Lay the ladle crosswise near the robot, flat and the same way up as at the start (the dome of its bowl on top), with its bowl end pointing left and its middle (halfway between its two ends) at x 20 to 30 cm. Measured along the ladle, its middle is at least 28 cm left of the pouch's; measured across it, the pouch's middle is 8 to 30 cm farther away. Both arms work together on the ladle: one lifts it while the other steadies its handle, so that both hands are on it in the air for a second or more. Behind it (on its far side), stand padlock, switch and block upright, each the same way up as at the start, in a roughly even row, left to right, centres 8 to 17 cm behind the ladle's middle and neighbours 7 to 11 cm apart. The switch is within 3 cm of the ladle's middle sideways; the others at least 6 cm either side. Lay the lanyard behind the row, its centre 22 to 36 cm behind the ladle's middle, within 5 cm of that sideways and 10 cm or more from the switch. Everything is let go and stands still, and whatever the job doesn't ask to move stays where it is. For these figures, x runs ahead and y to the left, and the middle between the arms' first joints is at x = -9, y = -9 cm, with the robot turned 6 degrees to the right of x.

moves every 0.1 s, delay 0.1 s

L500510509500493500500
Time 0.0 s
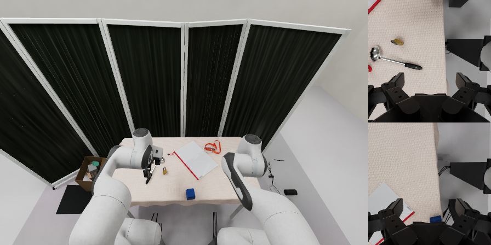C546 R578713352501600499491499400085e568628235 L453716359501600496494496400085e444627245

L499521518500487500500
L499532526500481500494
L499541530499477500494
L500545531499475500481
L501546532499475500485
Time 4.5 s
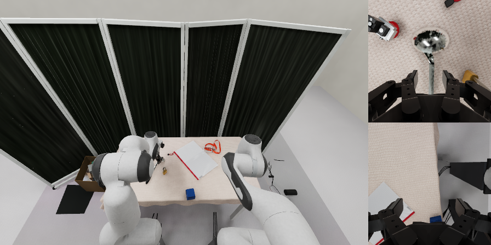C546 R578713352501600499491499400085e568628235 L449771406500600500592500460042e445631320

L501529500
L501523500
L501515501
L500507502500500500460
L500502503500500500460
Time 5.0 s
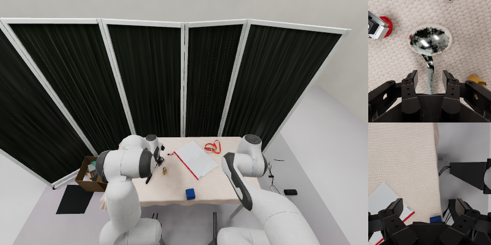C546 R578713352501600499491499400085e568628235 L450779405500600500592500461039e445634324

L500501503500500500461
L500501502500500500469
L500501501500500500478
L500502500500500500487
L500493500500500500490
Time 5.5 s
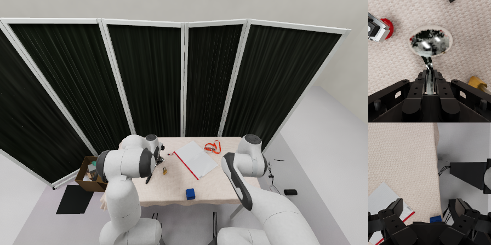C546 R578713352501600499491499400085e568628235 L449779406500600500592500461010e445634325

L500484500500500500490
L500472499500500500490
L500461498
L500464495
L500471493
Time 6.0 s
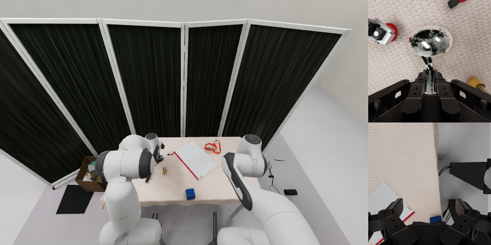C546 R578713352501600499491499400085e568628235 L449774408500600502592501461010e446633323

L501481492
L501489490
L501494491
L502496493
L502498495
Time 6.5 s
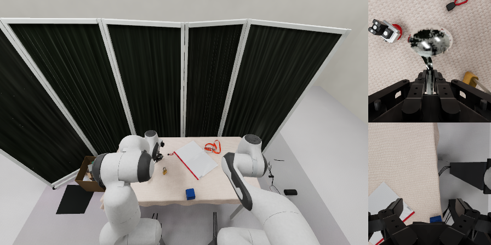C546 R578713352501600499491499400085e568628235 L449769406499600500592501461010e446630319

L502499497
hold
hold
hold
hold
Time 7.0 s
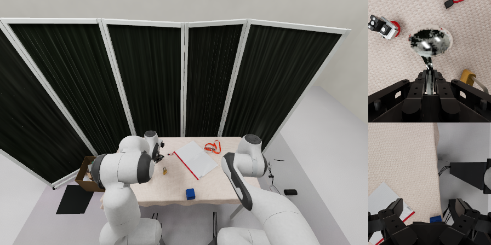C546 R578713352501600499491499400085e568628235 L449769405500600500592500461010e446630318

hold
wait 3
L499500502
L499500502
R487504502500499502500 L496498496500491500490
R474507504500499503500 L493496490500483500490
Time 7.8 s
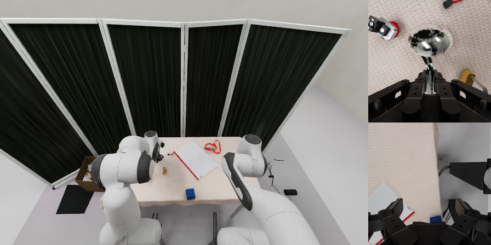C546 R578713352501600499492499400085e568628235 L450769405500600500592500461010e446629317

R461511506501498505500 L490494484500476500490
R453514508501498505500 L488492479500472501490
R450516508501499505500 L487491476500470501490
R450518508501500506500 L487490476500469501490
R451518507501500506493 L489490475501469501490
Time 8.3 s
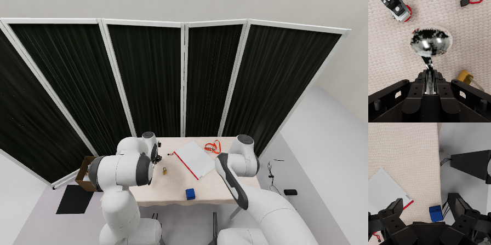C546 R563716354495600500495500400085e569627237 L447767400501600499600499491010e446628313

R452518507501500506493 L490490475501469501490
R452517507500500506490 L491490475501469501490
R451517507500500506494 L491490476501469501490
R451517507500500506490 L491490477501469501490
R451517508500500506494 L491490477501469501490
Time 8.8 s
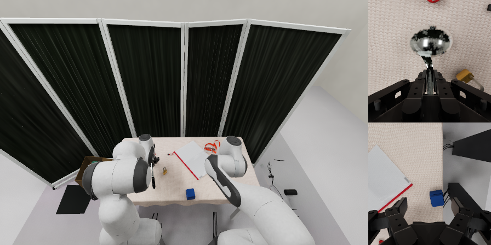C546 R546720356487599500498500400069e571625242 L443764392501600499596500527010e445624306

R451516508500500505490 L491491477501469501490
R451516508500500505494 L491491476501469501490
R451515509500499506491 L491491476501469501490
R450514510500499506495 L490490476501469501490
R450514510500500506493 L490490476501469501490
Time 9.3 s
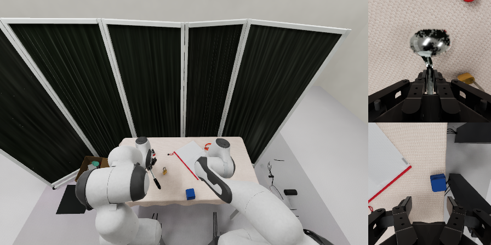C546 R529725358480598500500500400054e571623249 L440762385501600499580500560010e445622298

R449514511500500506500 L489490476501469501490
R449514511500500506500 L488490476500469501490
R449514511499500506500 L487490475500469501490
R449514510499500506500 L486489475500469501490
R449515511499500506500 L486489475500469501490
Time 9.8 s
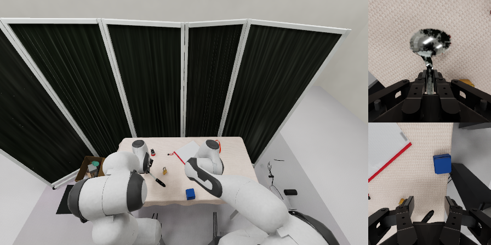C546 R511729360473596500502501400050e569621259 L438759378501600500553500585010e445621290

R448515511499499506500 L487489475500470501490
R448516511499499506500 L488489475500470501490
R448516511499499506500 L488489475500469501490
R448516511499499507500 L489489475500469501490
R448516511499499507500 L489489475500469502490
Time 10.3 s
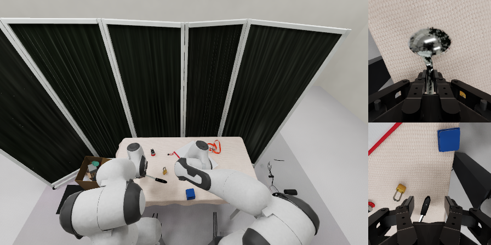C546 R494734362466594499504500400050e565620270 L433757370501600500520500598010e445620280

R449517511500499507500 L490489475500469502490
R449518511500498506500 L493492481500478502490
R449519511500498506500 L496494488500486501490
R462515509500498505500 L499496493500492501490
R465515509500498504500 L500497496500495501490
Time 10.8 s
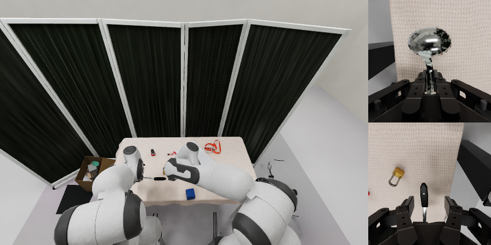C546 R478739363460592498505500400050e559622281 L431754364501600500496500600010e447620273

R469514508500498504500 L500498497499496501490
R470513508500499504500 L500499497499497501490
R475511506500499503500 L500499498
R480513505 L499499499
R484514503
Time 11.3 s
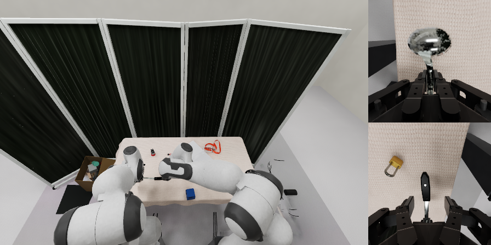C546 R470742365458591497506500400050e556623288 L432754364501600500493500600010e447620272

R486514503
R487514502
R488513502
R489512502
R489512501
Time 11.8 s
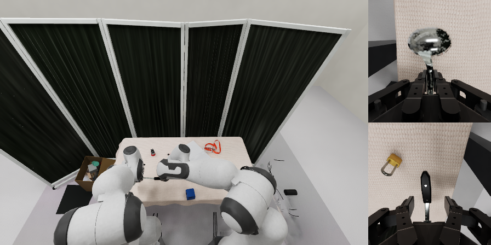C546 R467746365458591497506499400050e553625292 L431754364500600500493500600010e447620272

R489511501
R491508501
R492506501
R494504501
R494503501
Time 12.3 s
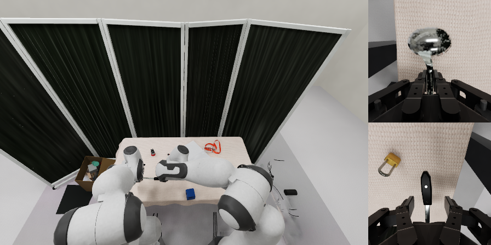C546 R466748365458591496506499400050e552626294 L431754364500600500493500600010e447620272

R495502501
R495503501
R495503501
R497502500
R498501500
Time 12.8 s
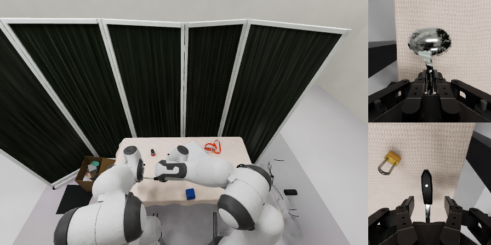C546 R464749365457590497507500400050e551626295 L431754364500600500493500600010e447620272

hold
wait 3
R494511502500499500500
R488523504500497500500
R482534503
R479541502
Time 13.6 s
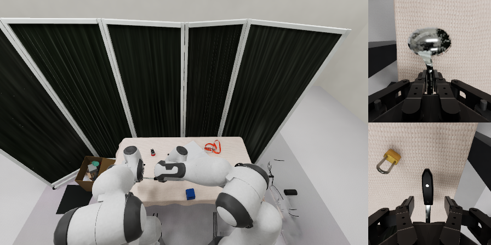C546 R462752366457590497509501400050e550628298 L431754364500600500493500600010e447620272

R483533502
R489521502
R494509503500500500460
R497501504500500500460
R498498503500500500460
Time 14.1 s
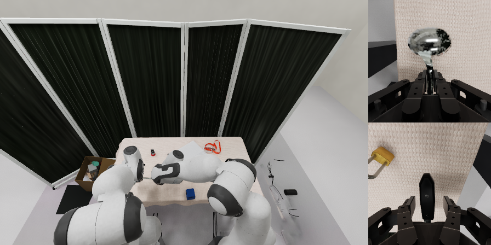C546 R458761366457590496509500400037e545632305 L431754364500600500493500600010e447620272

R499498502500500500463
R500500500500500500473 L500501500
R501502500500500500478 L500502500
R501503500500500500478 L500504500
R501505500500500500478 L500506500
R501507500 L500509500
R501510500 L500512500
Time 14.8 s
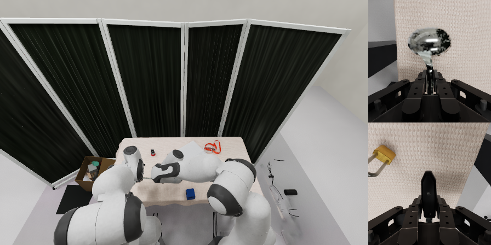C546 R458761366457590496509500400022e545632305 L431754364500600499493501600010e447620273

R501511500 L500514501
R501512501 L500516502
R501512502 L500517502
R501512503 L500517503
R501512503 L500517503
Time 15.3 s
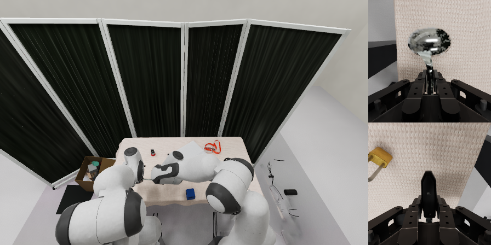C546 R458765365457590495509499400022e544634307 L431758363500600499493501600010e447620276

R501511503 L500517503
R501511503 L500517503
R501511503 L500517503
R501511503501500500524 L500517503
R501510503501500501524 L500516503
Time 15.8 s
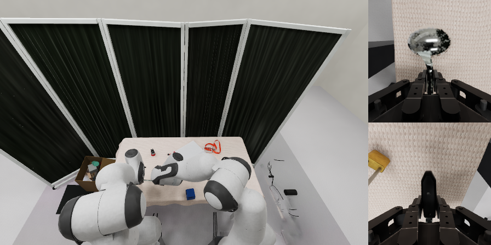C546 R458769365457590495509499400022e543635309 L431762363500600499493501600010e446620281

R505501503501500501524 L500521503
R509492503500500501515 L500525503
R514482504500500501507 L500531504
R517475503 L499533504
R519472500 L499532504
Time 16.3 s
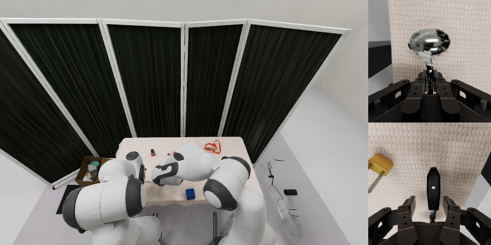C546 R459769367457590497509501400046e543636310 L431768363500600499493501600010e445620287

R517477495 L499524504
R518480492 L500519505
R517484490 L500514506
R517486490 L499511507
R517487491 L499509508
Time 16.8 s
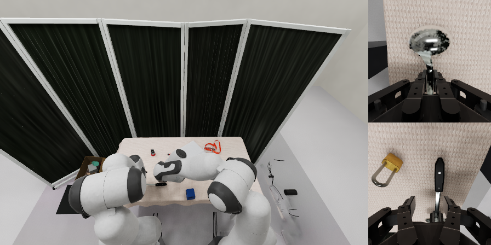C546 R462762370456590498509502400046e547632306 L431776362500600498493502600010e443622296

R517487492 L499509508
R517487492 L499509508
R517487492 L499510508
R516490492 L499509508
R515492492 L499507508
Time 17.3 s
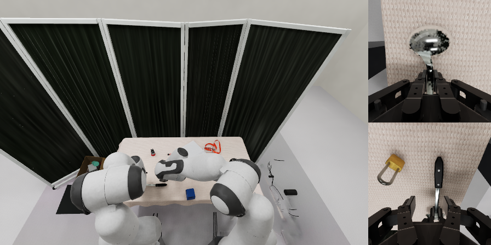C546 R464758370455589498508502400046e548631304 L431778362500600498493502600010e443622299

R513495491 L499505508
R512496491 L499504508
R512497491 L499503508
R511497492 L499503508
R510496493 L500503506
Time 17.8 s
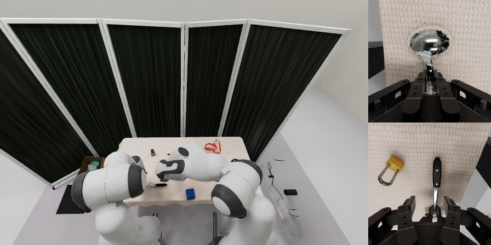C546 R465758369456590497509501400046e549630303 L431778362500600499493501600010e442623300

R507497496 L500503504
R504498498 L501502502
hold
hold
R499501501
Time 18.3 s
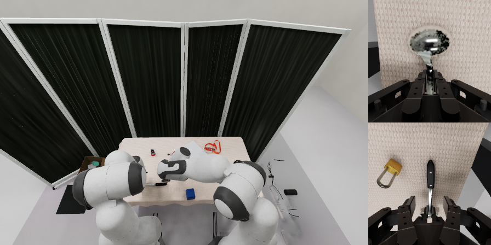C546 R468757368456590496509500400046e550629301 L431779364500600499493501600010e442623302

R499501501
R498501501
R498501501
R498501501
R498501501
R498501501
R498501501
R510505496500500497500 L500500499500500500526
R521508491500500494500 L500499499500500500526
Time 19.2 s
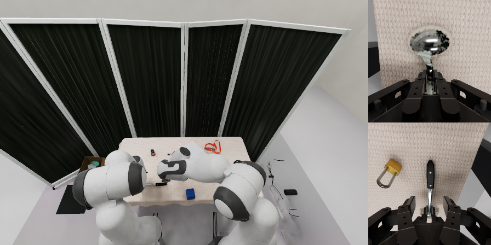C546 R468757368457590496510500401046e551629300 L431779364500600500493500600011e442623302

R533511485500500491511 L500498499500500500526
R541512482500500489511 L500497499500500500517
R544509480501500488526 L503485501500500500509
R545506478502501488518 L505472503
R544505477502501489526 L511469506500506500500
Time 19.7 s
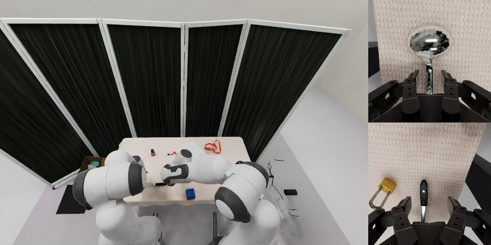C546 R480763364469595495514499401068e552627299 L431778365500600500493500600037e443623300

R544505476502501489517 L515468507500512500500
R543505477503501489508 L517474507499519500500
R543505478503501489500 L517480505498524500500
R542505479503501489500 L516485505498527499500
R542505479504501489500 L515488505497529499500
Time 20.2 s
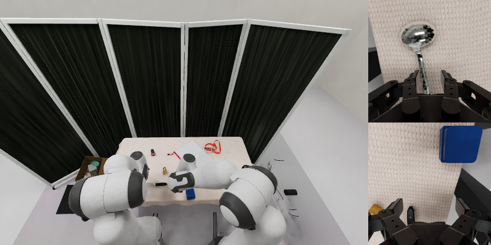C546 R495767357481598495515498401085e555625294 L435770368499600502509498600037e445621293

R541505480504500489500 L515489505497529499500
R541505480504500490500 L515489505497529499500
R540505480505500490500 L515488506497529499500
R540505481505501491500 L516488506498529499500
R527502487505501494500 L516488506498530499505
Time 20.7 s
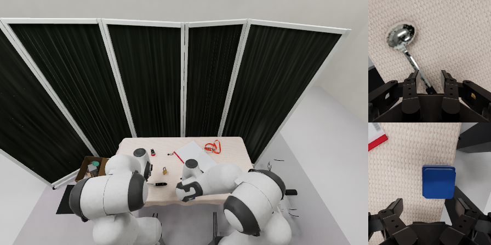C546 R512771350498600496518497402085e557623290 L440767372499600502545499589037e446621292

R515499493504502497500 L516488505498530499505
R506496498504502500500 L516488505497530499500
R501495501504502501500 L516488505497529499500
R500495502504502501500 L516489506497529499500
R500496502504502501500 L516489506497529499500
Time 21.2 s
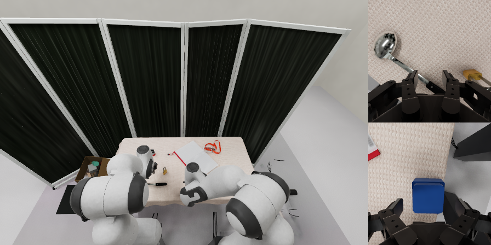C546 R516772348501600498518497402085e559623288 L445764375499600502573499569041e446621291

R500497501503502501500 L516489505497529499500
R500498500 L516490505497530499500
L516490506497530499500
L516491506497530499500
L516491506497529499500
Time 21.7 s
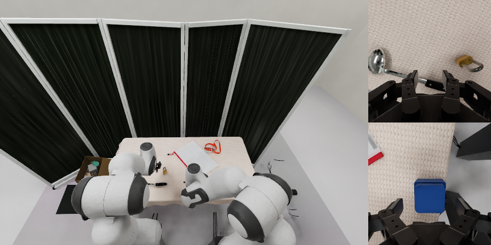C546 R516771348500600500516500401085e559622286 L449761379499600502592500540041e447621291

L516492506497529499500
L517493506497529500500
L517493507497529500500
L517494507497530500500
L516495507496530500500
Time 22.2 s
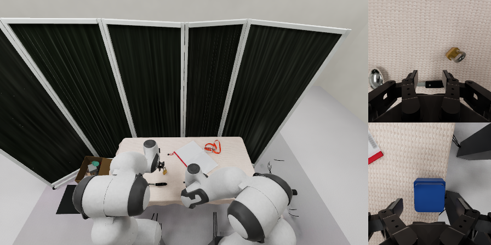C546 R516771348500600500516500401085e559622286 L454758382499600503600501507041e447621291

L516496507496530500500
L516497508496530500500
L517498508496530500500
L517498508496530500500
L518499508496530500500
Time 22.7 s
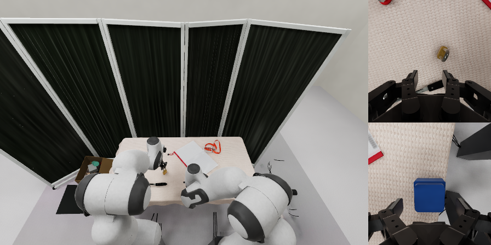C546 R516771348500600500516500401085e559622286 L459756385499600503596501473041e448621293

L518500509496530500500
L516503508496523500500
L514505507496516500500
L512507505496510500500
L511508504497508500500
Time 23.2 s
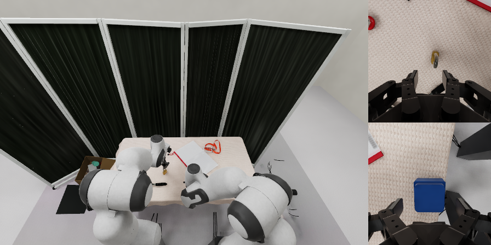C546 R516771348500600500516500401085e559622286 L463757389500600503587502451041e449622296

L511508504497507500500
L511507505497506500500
L510506505498505500500
L508504504498504500500
L506503502498504500500
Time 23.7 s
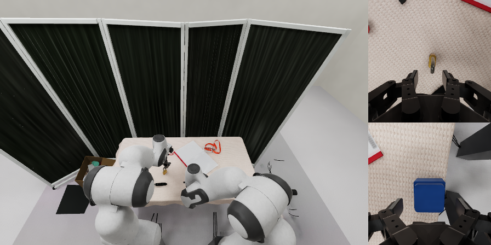C546 R516771348500600500516500401085e559622286 L466758390499600502585501448041e450622299

L504502502498503499500
L504502501498503499500
L504502501498503499500
L504502500498503499500
L503501500
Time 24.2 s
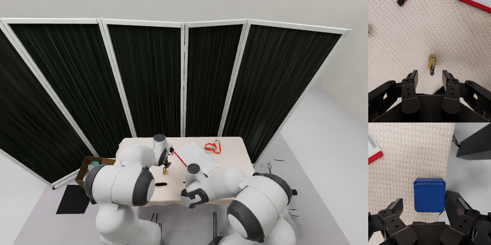C546 R516771348500600500516500401085e559622286 L466759390499600501584501445041e450623300

hold
hold
L498499499
L498499499
hold
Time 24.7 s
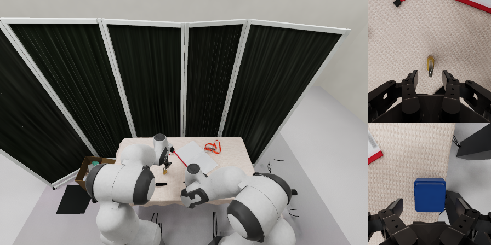C546 R516771348500600500516500401085e559622286 L467759390500600500583500445041e450623301

hold
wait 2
L501506499500505500500
L502513499500510500500
L501523500500509500500
L501531500501506500500
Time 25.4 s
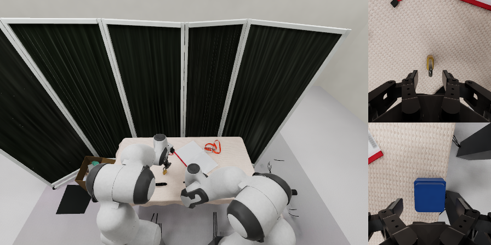C546 R516771348500600500516500401085e559622286 L467761390500600498580499439041e450624303

L501534503502503500500
L501535503
L500526503
L500517503
L500509504503501500460
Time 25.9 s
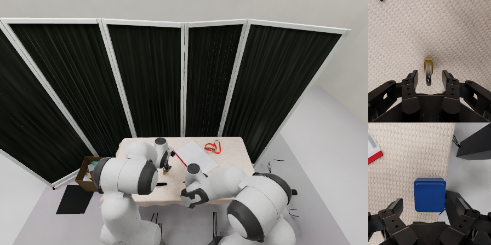C546 R516771348500600500516500401085e559622286 L467771389500600497579498438041e451626309

L500503505503501500460
L500502505503501500461
L500502505503500500470
L499502504503500501479
L499503502502500501487
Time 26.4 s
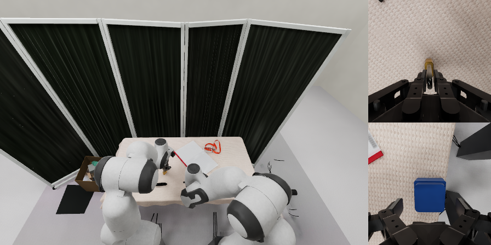C546 R516771348500600500516500401085e559622286 L467771390501600499578499438010e451626310

L499494500501500501492
L499485499500499501492
L499473498500499500492
L499461498
L499463497
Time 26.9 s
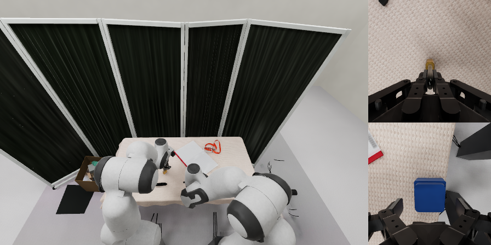C546 R516771348500600500516500401085e559622286 L467769391500600501578500437008e451626309

L499470496
L499479495
L499487493
L499491493
L499491493
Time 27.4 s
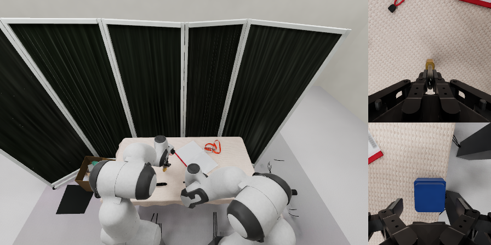C546 R516771348500600500516500401085e559622286 L467763392500600502578501437008e451624305

L499491494
L500492497
L501494498
L501498499
hold
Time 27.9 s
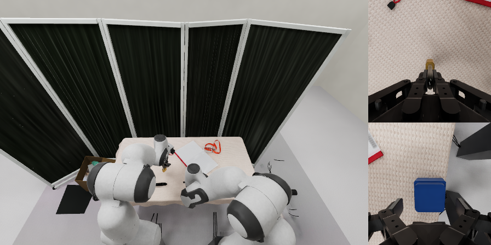C546 R516771348500600500516500401085e559622286 L467761391500600500578500438008e450624302

L500502499
L500503499
L500502500
hold
hold
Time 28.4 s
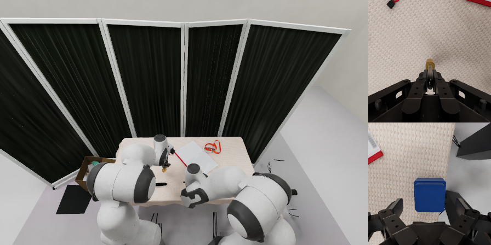C546 R516771348500600500516500401085e559622286 L467761390500600499578499438008e450623302

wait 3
L488503503
L475504504
L461505505
L452506506
L449506506
L450506506
L453506507
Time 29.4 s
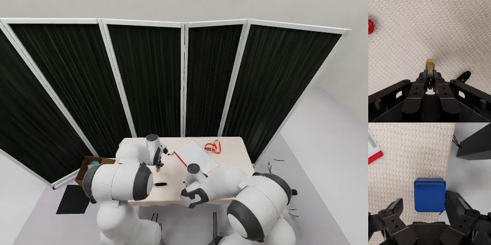C546 R516771348500600500516500401085e559622286 L451762390500600498579499439008e447623303

L454506507
L454507508
L453507509
L453508510
L454508511
